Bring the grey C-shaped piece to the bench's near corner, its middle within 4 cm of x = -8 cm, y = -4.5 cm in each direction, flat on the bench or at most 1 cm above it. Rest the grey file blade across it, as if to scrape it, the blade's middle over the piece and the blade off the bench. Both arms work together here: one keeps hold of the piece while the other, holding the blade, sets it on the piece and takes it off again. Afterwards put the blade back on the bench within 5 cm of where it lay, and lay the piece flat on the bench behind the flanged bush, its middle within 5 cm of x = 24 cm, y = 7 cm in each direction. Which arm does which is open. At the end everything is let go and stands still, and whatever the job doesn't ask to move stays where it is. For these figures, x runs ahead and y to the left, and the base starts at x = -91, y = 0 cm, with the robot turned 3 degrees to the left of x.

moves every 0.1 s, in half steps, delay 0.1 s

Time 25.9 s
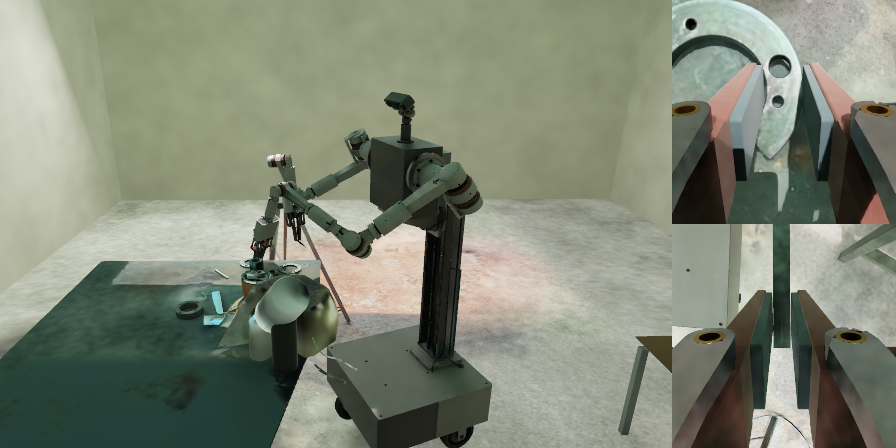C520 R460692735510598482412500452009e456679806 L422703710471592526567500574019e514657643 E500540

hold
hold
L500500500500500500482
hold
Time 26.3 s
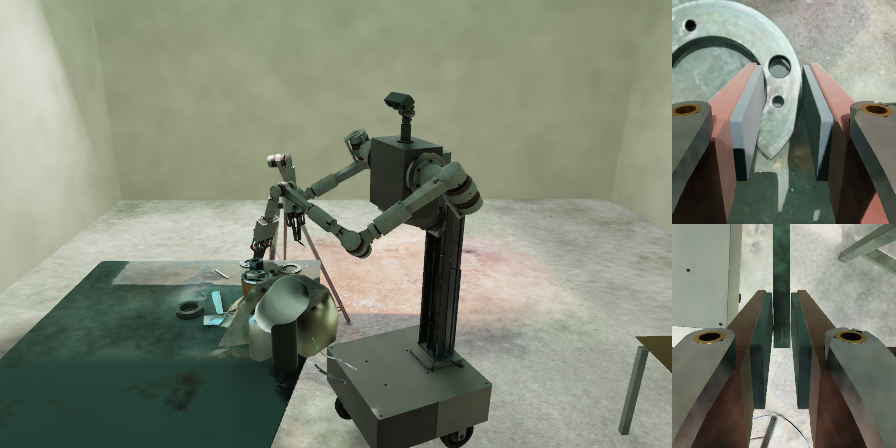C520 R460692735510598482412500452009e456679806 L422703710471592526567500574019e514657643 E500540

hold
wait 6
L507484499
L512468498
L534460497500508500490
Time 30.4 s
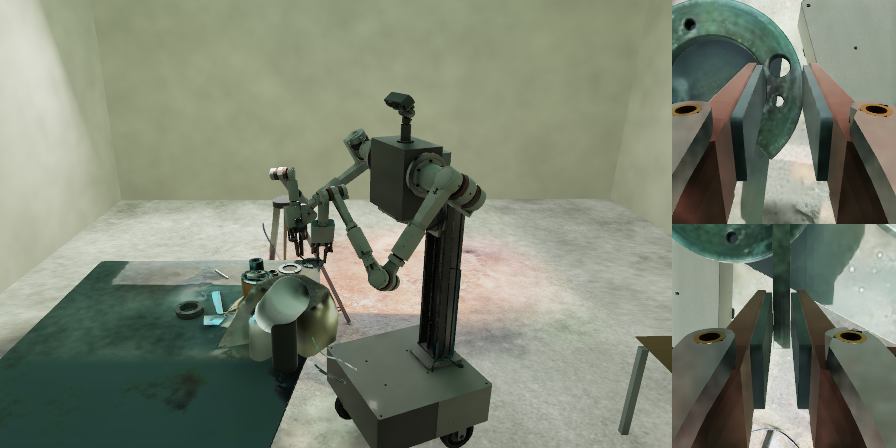C520 R464701715509598483412500453009e468683789 L485703705495593538599500515019e536682626 E500540

hold
hold
hold
hold
R500502500
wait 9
R498490506
R495478511
R490474533500516500492
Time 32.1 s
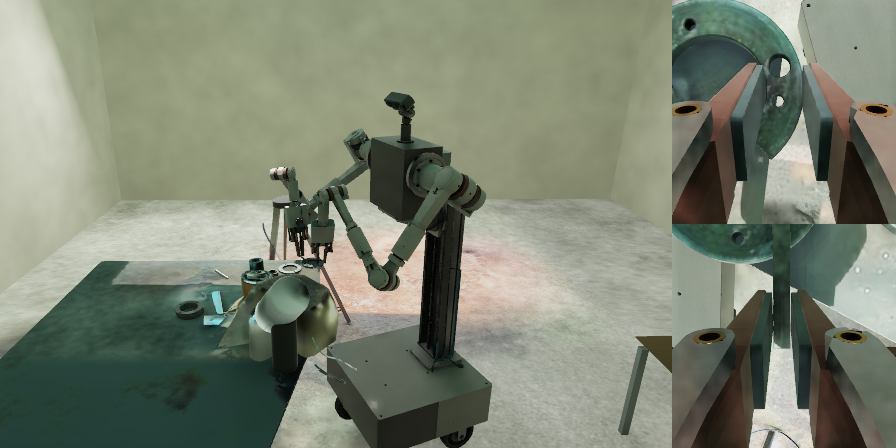C520 R464699717509598483411500455009e468684790 L485703705495593538599500515019e536683627 E500540

R486476553500532500492 Le503510519
R483476575498544499492 L494484498e492502523
R480476592498554499492e515526531 L489468500
R482482571500542500492e513520521 L481462494499498502490
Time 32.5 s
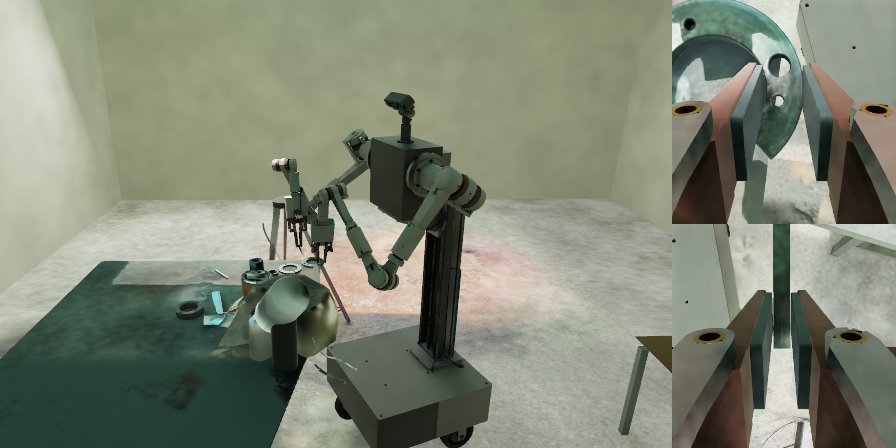C520 R460694732504598481401500483009e468686793 L484700705495593538599500515019e535682628 E500540

R492488544498526499492 L475462491499494502490
R496494514499522502492 L454470485500480500490
R499498493500522500492 L434478480500470500490
R505500474500536500492 L409486474500460500490
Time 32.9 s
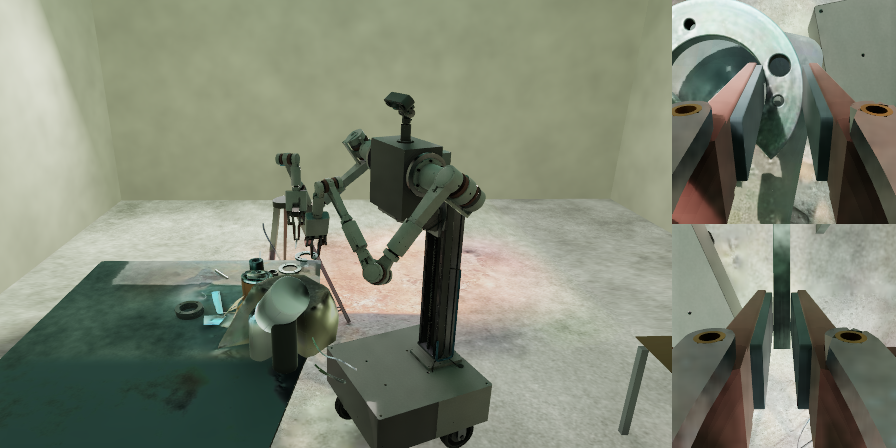C520 R459693736500598480400500502009e471688794 L475694702490593537596499528019e530678630 E500540

R508502462500552500492 L389492469498450499490
R511502455500560500492 L383494469498446499490
R511500450500566500492 L383494469499446502490
R513500449498568499492 L384494467500446500490e469458511
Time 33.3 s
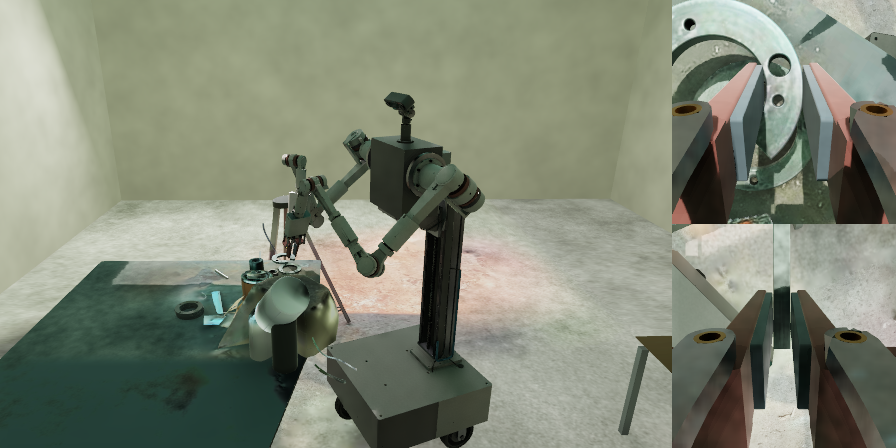C520 R459693728490598483412499547009e478688785 L450693696477593529577500563019e525672633 E500540

R513500449498566499492 L385494468500446500490e464450513
R513502449500566500492 L382494464497446501490
R513500449500568500492 L383496469498448499490
R511500455500558500492e517478460 L401496466500452500490
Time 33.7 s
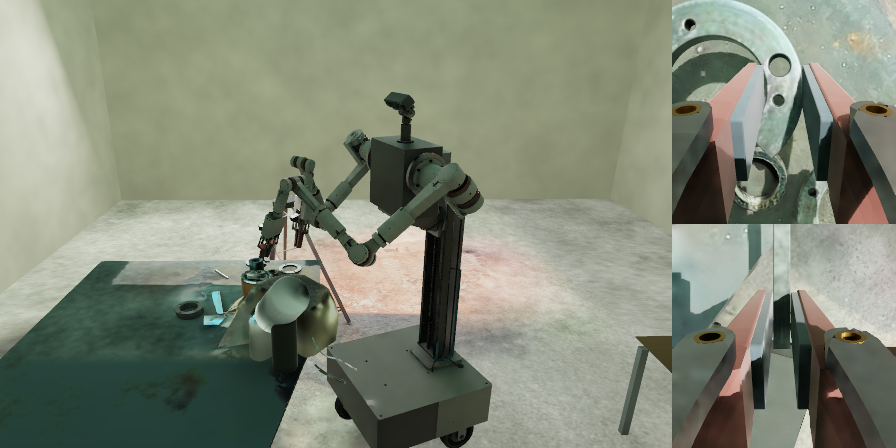C520 R461693718482598489448500585009e486686774 L425693688467593517545500589019e518662637 E500540

R510500461500548500492e506478470 L419496461500456500490e471442511
R504500471502536501492 L441502455499470497490e478448490
R507500473500526500492 L458500447498482499490
R506504472500536500492 L468506427498482499490
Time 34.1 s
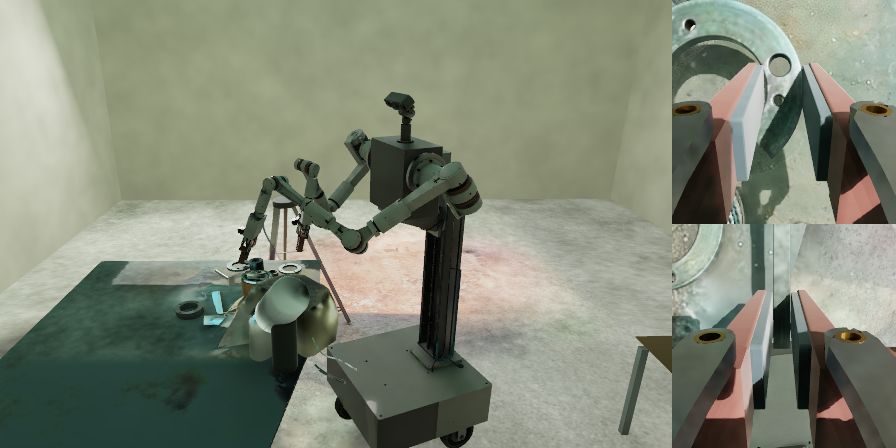C520 R463694711480598495475500597009e489683767 L411693680464593509523499597019e513653638 E500540

R507510468500544500492e508482477 L471510411498482499490
R508514475500532500492e496488489 L481508429500486500490e501484468
R501516487500520500492 L490506452500490500490e501486472
R500526496500512500492 L496504474
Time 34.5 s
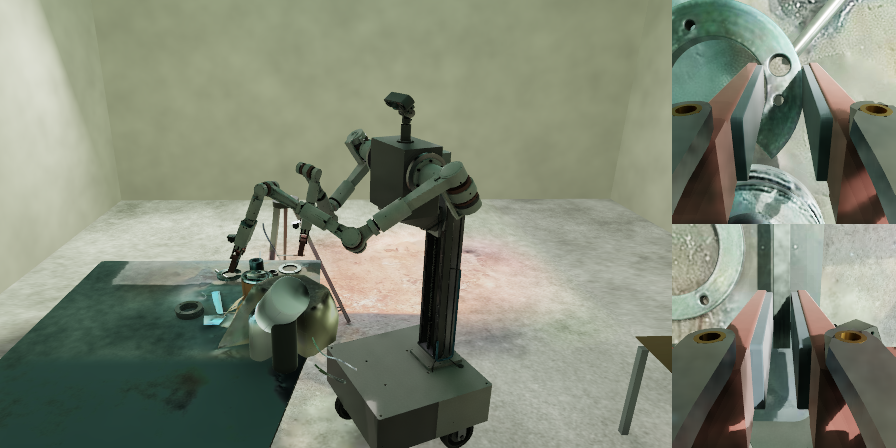C520 R463697706479598500500500600009e491681765 L406694665463593505512499599019e513650634 E500540

R502532501 L501502494
R502520501e487506516
R500506500e481498509
R495500502
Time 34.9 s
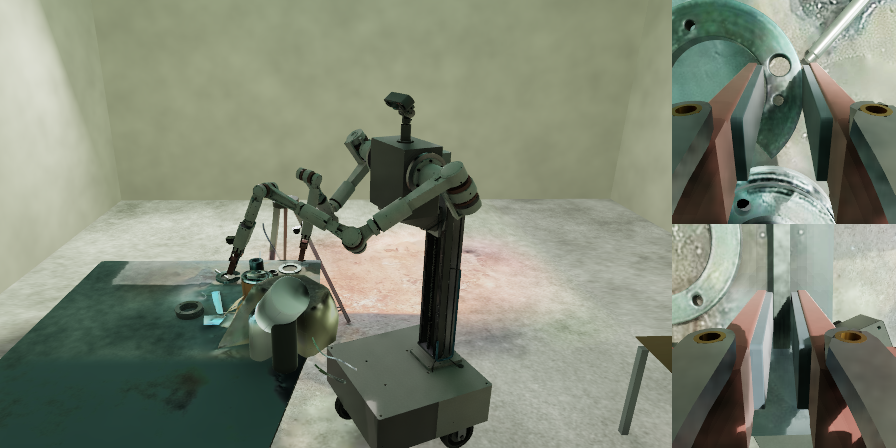C520 R464701706480598500502500600009e491683766 L406694664463593505511499599019e513649633 E500540

hold
hold
hold
hold
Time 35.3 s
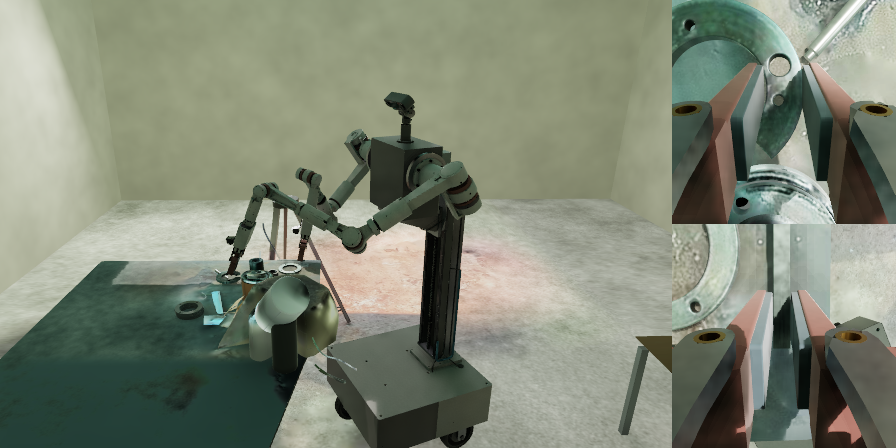C520 R464701706479598500502500600009e491683766 L406695664463593505511500599019e513650633 E500540

hold
R500504500 L504510500
R500508500 L507520499
R500512500 L507528499
R500512500e479500513 L507532499500502500490
R500508500e472496514 L503526499
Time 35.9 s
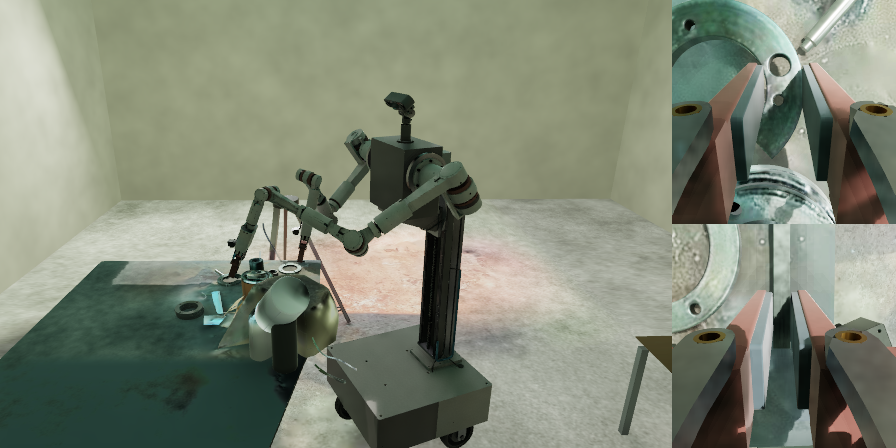C520 R465703706480598500502500600009e490683767 L407700665463593505512499599019e514653632 E500540

R495502502 L501520498e501500492
L500516500e500494489
L501514498
Re485494504 L501506498
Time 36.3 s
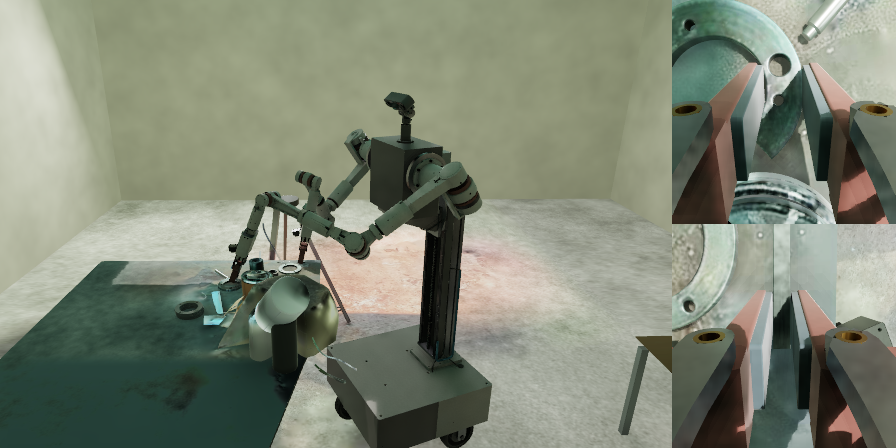C520 R464703706479598500502500600009e487683769 L407702665462593505513500599019e515654631 E500540

Re485494504
hold
hold
hold
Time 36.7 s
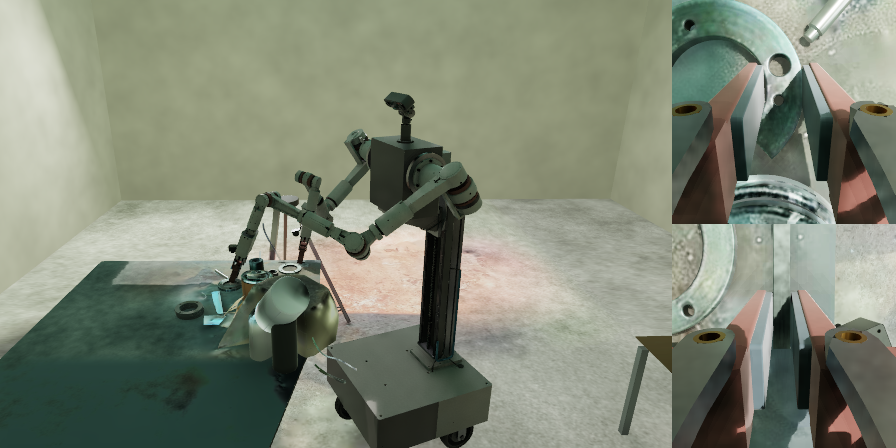C520 R464703706479598501502500600009e486683769 L407702664462593505513500599019e515653630 E500540

hold
hold
hold
hold
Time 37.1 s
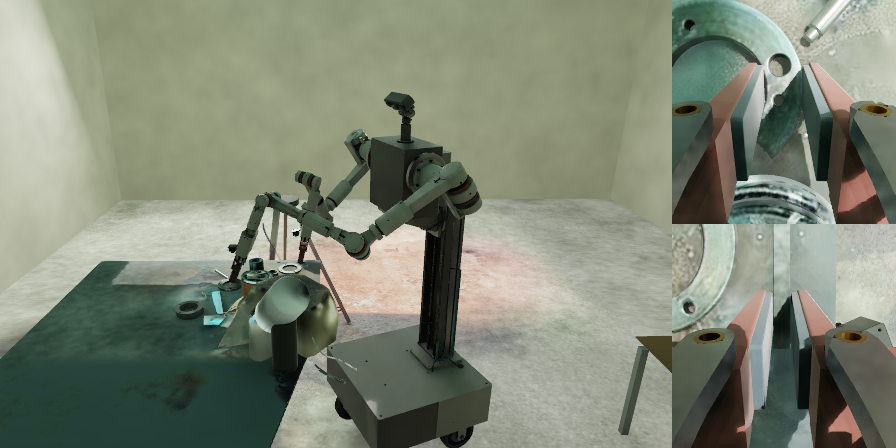C520 R464703706479598500502500600009e486683769 L407702664462593505513500599019e515653630 E500540

R500498500500498500514 L500500500501500498514
R500500500500498500508 L500500500501500498510
R500500500500500500506 L500500500500500500509
hold
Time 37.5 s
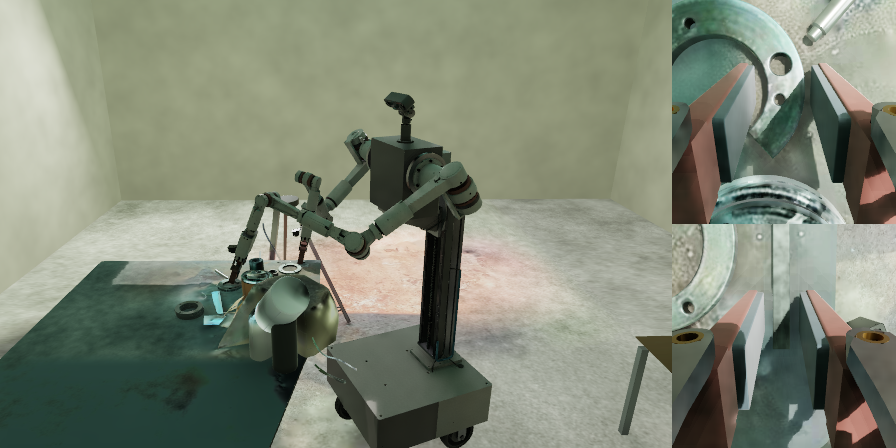C520 R464704706479598500501500600017e486683769 L407703664463593505513500599027e515653631 E500540

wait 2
L500498500
R500498500
R500482500500500500504 L500482500
R500468500 L500466500
R487442505500500500518e464460487 L497434503499500502511
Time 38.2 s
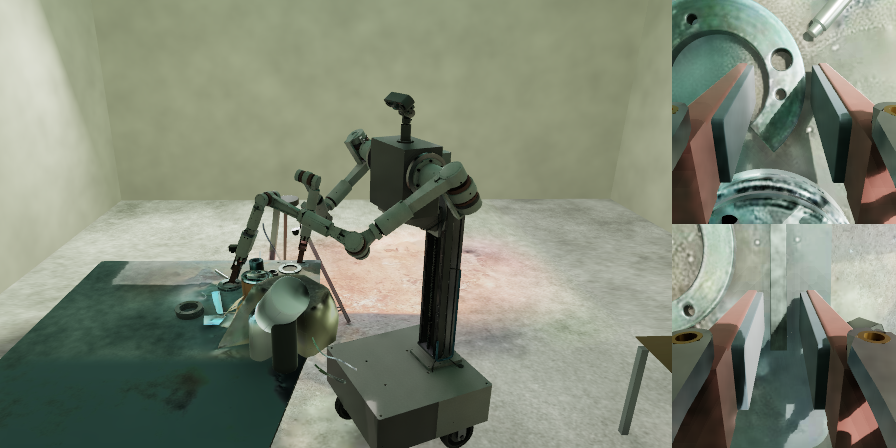C520 R464701706479598501502500600019e483680768 L407700664463593505512500599027e514651631 E500540

R474420510500500500516e450446485 L498410506500500500511
R463414515499500502528 L493398512500500500523
R462416516500500500519 L492398514499500502517
R470436513500500500519 L493424512499500502517
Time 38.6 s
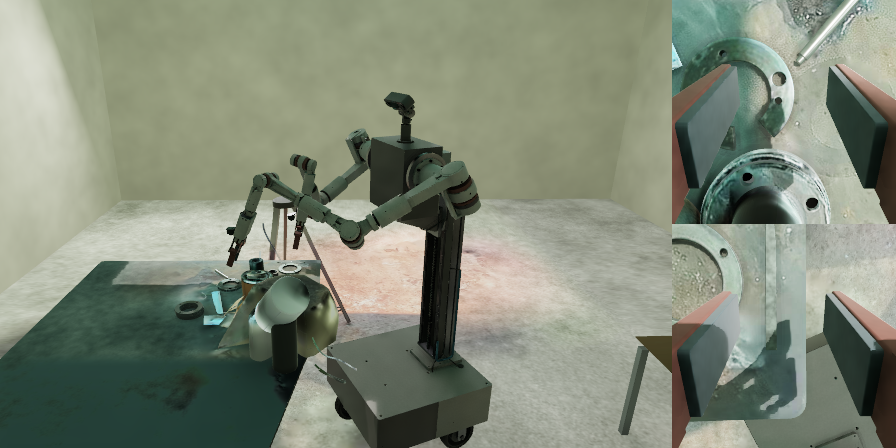C520 R458684709480598501501499600051e476671766 L406681665463593504512500599052e511642632 E500540

R479458508500500500509 L495450507500500500508
R489480504500500500505 L498476504500500500505
R496494500 L499494502
hold
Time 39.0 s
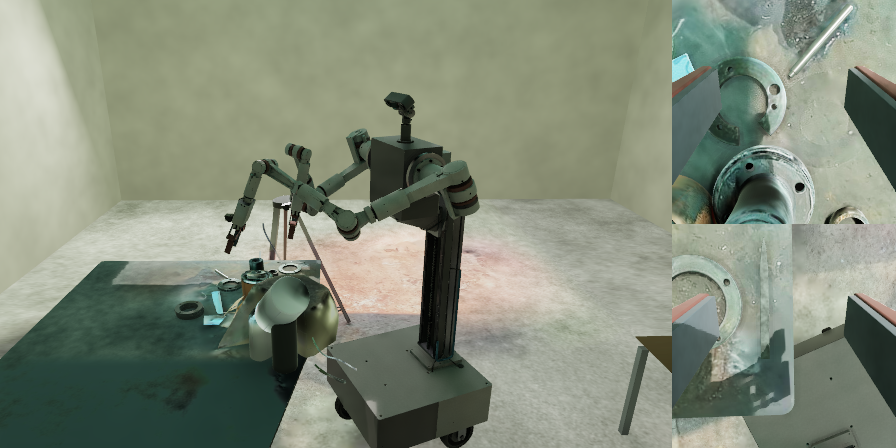C520 R455679710479598501501500600059e472666765 L406674666463593504512500599059e509636633 E500540

hold
hold
hold
hold
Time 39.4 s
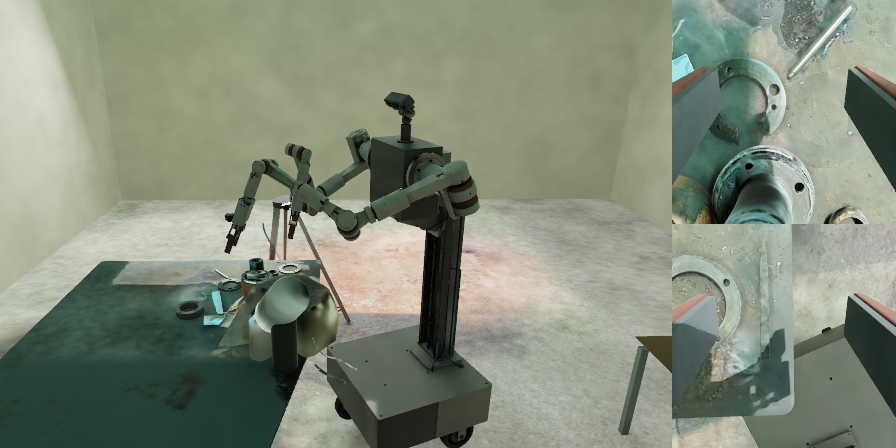C520 R455679710479598501501500600059e472666765 L406674666463593504512500599059e509636633 E500540

hold
hold
hold
hold
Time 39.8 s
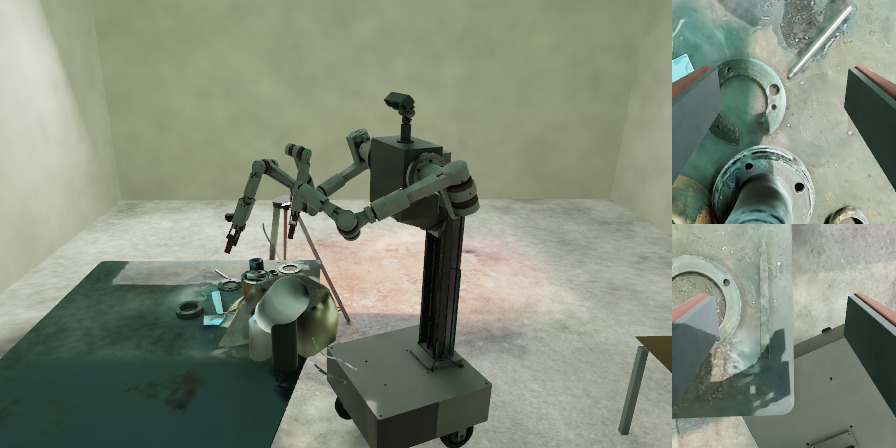C520 R455679710479598501501500600059e472666765 L406674666463593504512500599059e509636633 E500540

hold
hold
hold
hold
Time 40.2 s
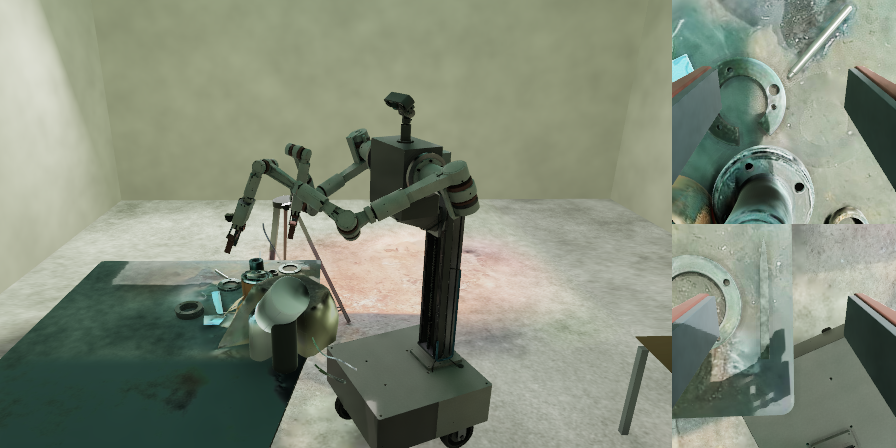C520 R455679710479598501501500600059e472666765 L406674666463593504512500599059e509636633 E500540

done
